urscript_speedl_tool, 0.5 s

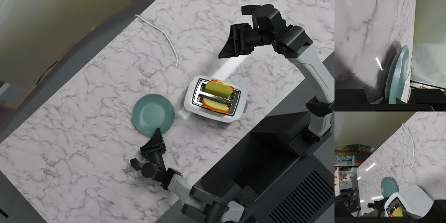R 187 1028 251, -78 63 4, 61 74 29, 47. L -49 1300 -12, -27 38 88, -13 -92 36, 23. Camera 1320, -1 100 6, 100 1 0

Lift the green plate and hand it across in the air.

speedl(in_tool([0.000, 0.000, 0.000, 0.00, 0.00, 0.00]), a=5) # right
rq_move(93) # right
speedl(in_tool([0.000, 0.001, -0.001, 0.00, 0.01, 0.01]), a=5) # left
rq_move(174) # left
